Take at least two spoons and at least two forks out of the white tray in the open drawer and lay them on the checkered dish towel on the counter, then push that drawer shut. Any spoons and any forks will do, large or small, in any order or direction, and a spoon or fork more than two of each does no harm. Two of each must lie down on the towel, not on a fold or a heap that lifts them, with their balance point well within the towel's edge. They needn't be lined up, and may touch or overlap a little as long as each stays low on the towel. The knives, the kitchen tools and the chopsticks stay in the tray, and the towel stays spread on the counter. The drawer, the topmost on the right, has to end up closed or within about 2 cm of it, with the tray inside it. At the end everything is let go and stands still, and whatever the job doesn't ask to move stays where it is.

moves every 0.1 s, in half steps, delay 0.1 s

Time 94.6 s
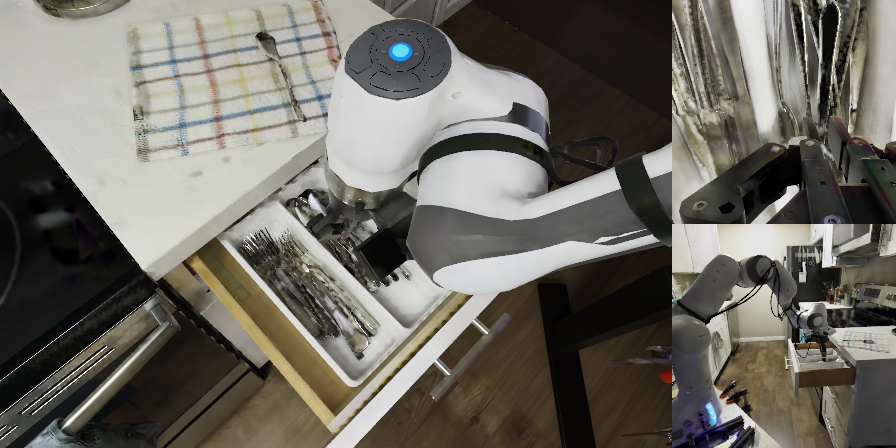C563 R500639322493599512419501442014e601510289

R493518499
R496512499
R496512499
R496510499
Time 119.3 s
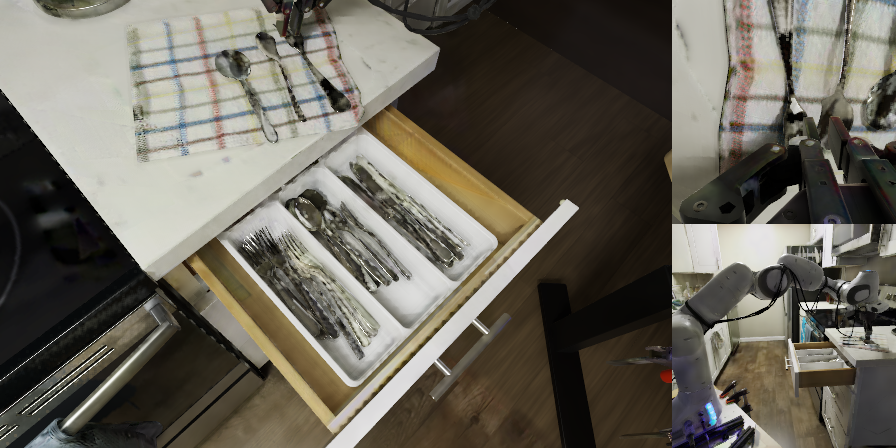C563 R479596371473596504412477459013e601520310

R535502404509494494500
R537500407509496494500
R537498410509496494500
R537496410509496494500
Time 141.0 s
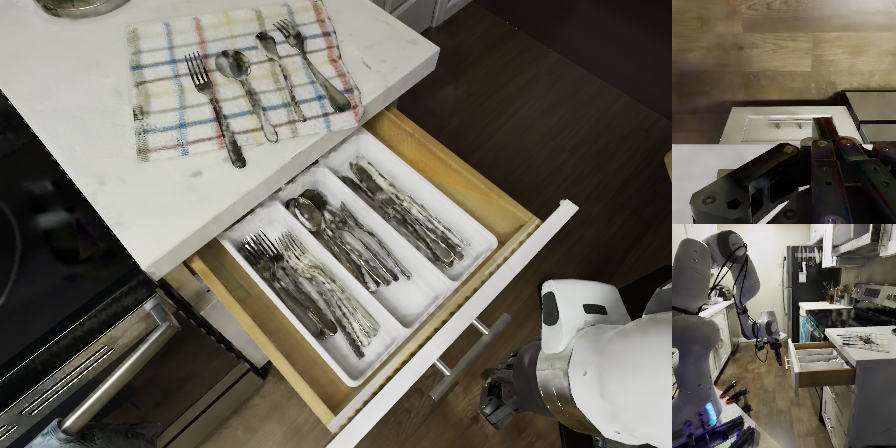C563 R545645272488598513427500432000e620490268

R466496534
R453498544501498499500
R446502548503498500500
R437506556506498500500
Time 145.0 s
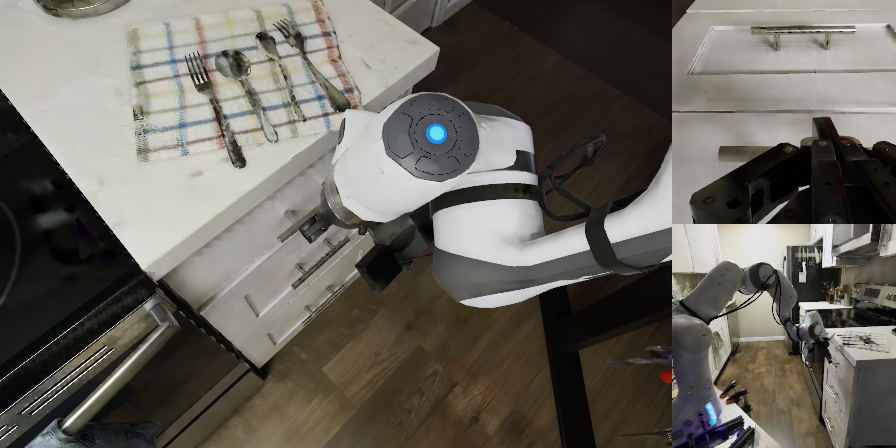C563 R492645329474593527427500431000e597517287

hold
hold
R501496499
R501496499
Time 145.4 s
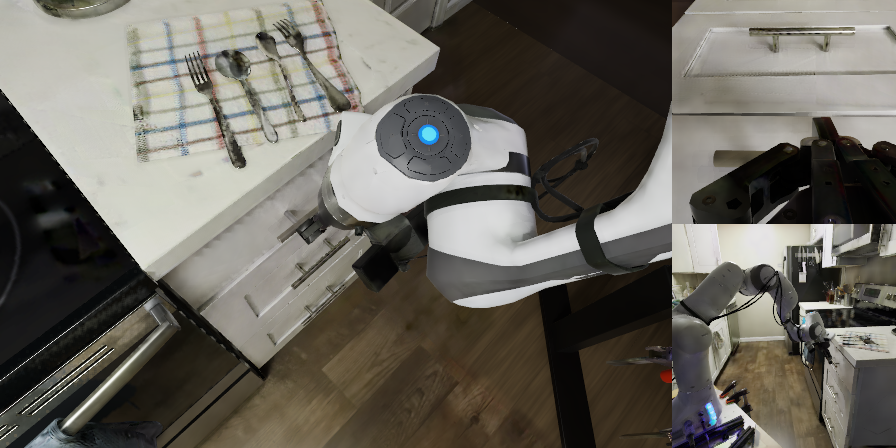C563 R491646329475593527427500431000e596518287

R503496500
R503496500
R503496500
R503496500
R503496500
R503496500
R517486483500500500540
R533474468500500500540
R547446454500500500540
R560422444501500501540
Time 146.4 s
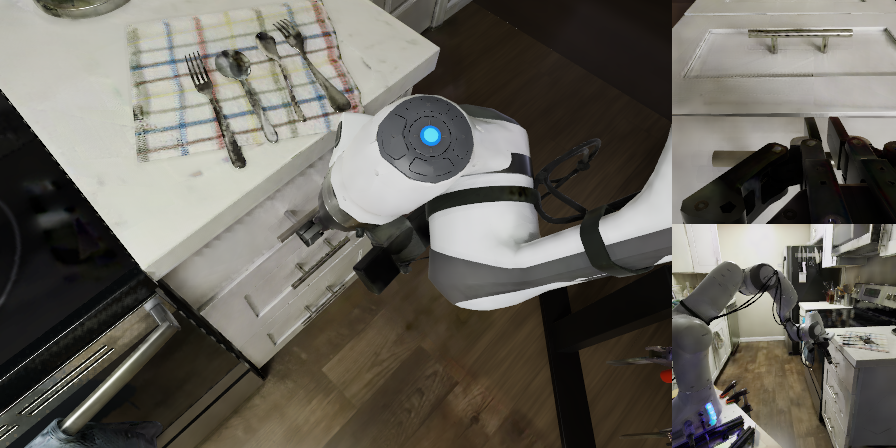C563 R492645328475593527428500431017e597516286

R565406444501502501540
R570400448501504501540
R561428465500504500540
R551456483501504499537
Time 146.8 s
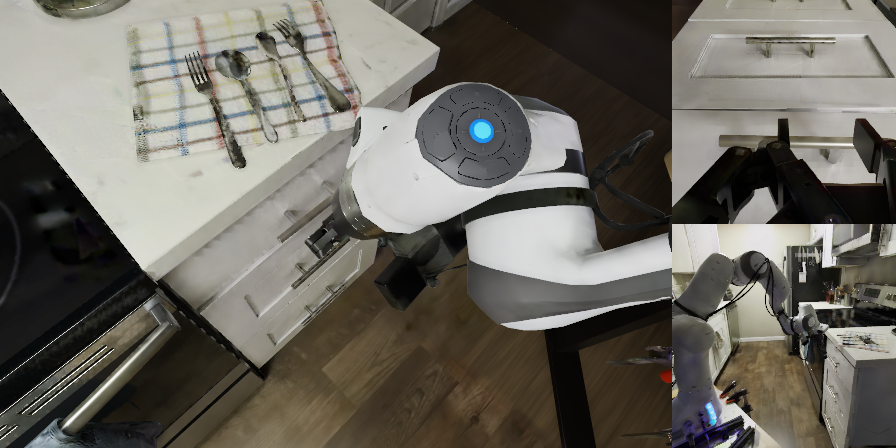C563 R496633320474593526429500430054e603506282

R538482496501504499528
R528496503503504500519
R523502503503502500510
R518500502
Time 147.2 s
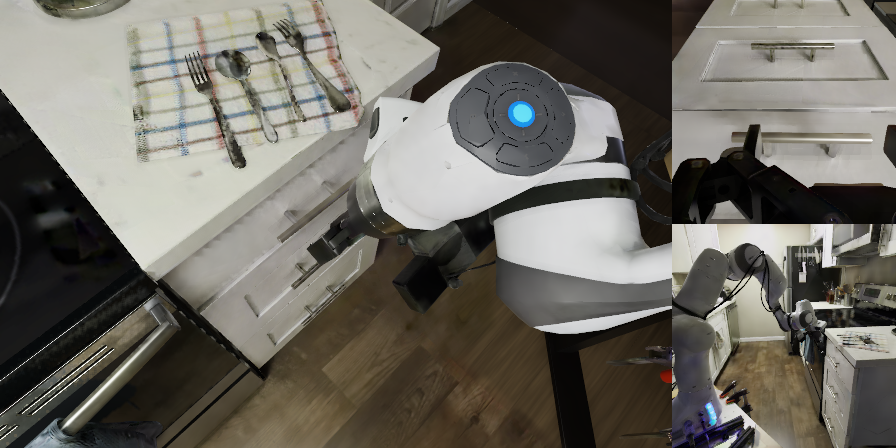C563 R500630318475593526428500431087e607501280

R511496500
R504494499
R500494497
R499496499
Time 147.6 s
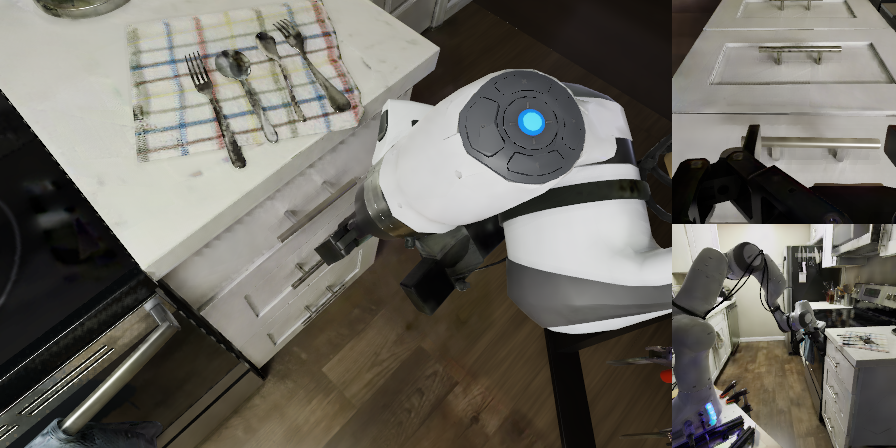C563 R502630318475593527427501431087e607501280

hold
hold
R496502501
R496502501
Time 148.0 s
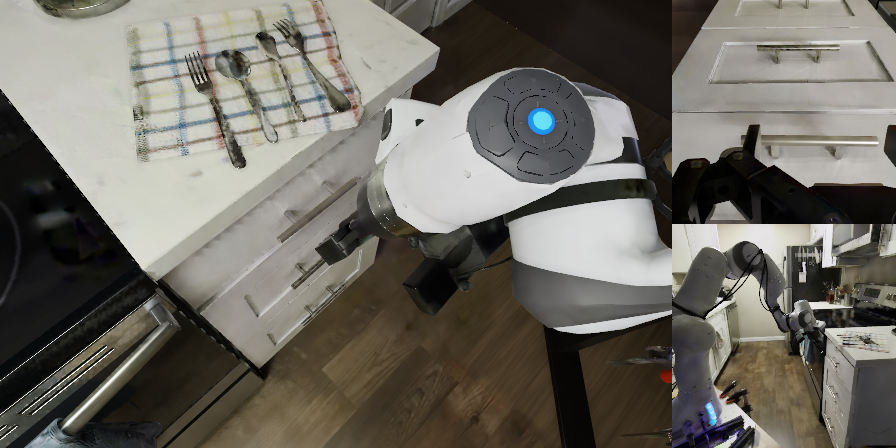C563 R502629318474593527428500431087e608500280

R496502501
R496502501
R497502500
R497502500
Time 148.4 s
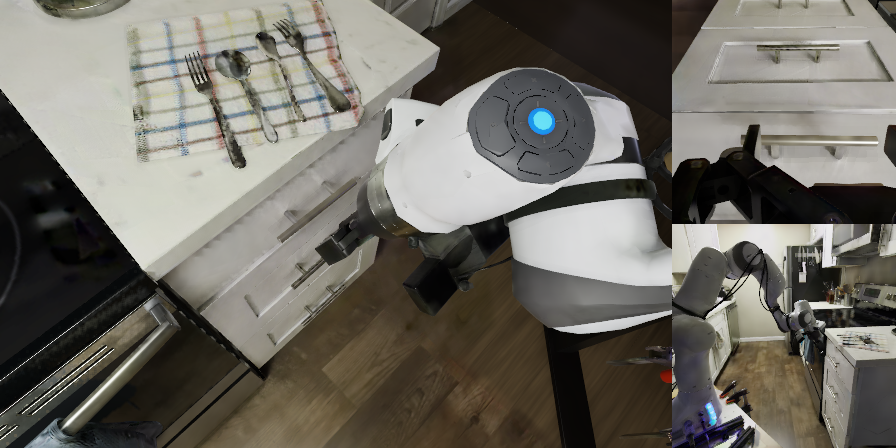C563 R502629318474593527428500431087e608500280

R496502501
R496502501
R496502501
R496502501
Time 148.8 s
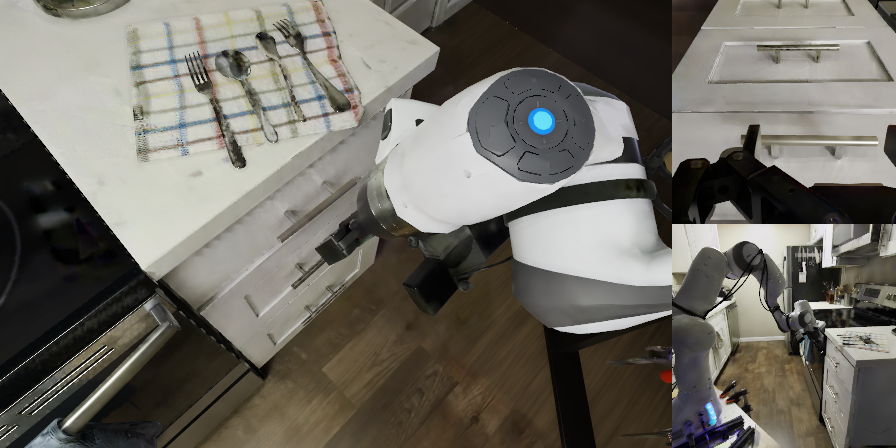C563 R502629318474593527428500431087e608500280

R496502501
R496502501
R496502501
R496502501
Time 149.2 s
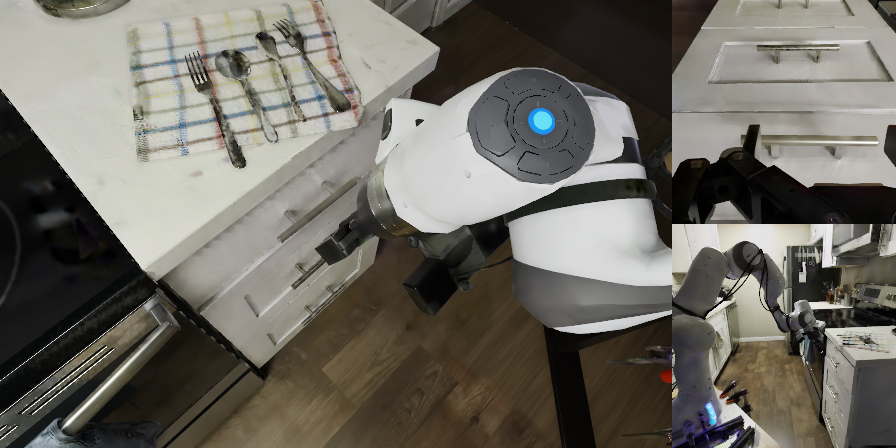C563 R502629318474593527428500431087e608500280

done
